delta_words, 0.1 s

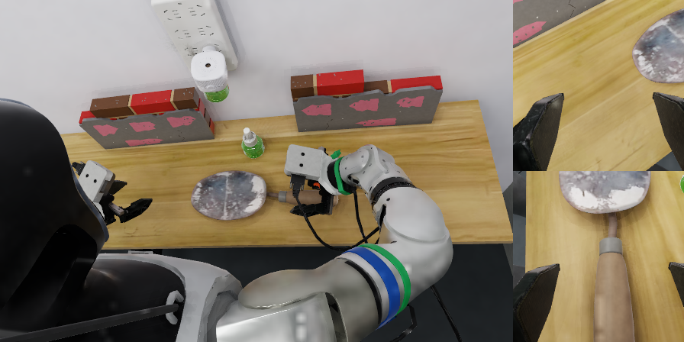R -54 665 295, -71 70 11, 17 2 98, 80. L -362 624 296, 41 67 62, 83 0 -56, 67. Camera 717, -17 88 45, 98 20 0

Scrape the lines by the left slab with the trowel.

R right 0 close 2 L right 0 open 1
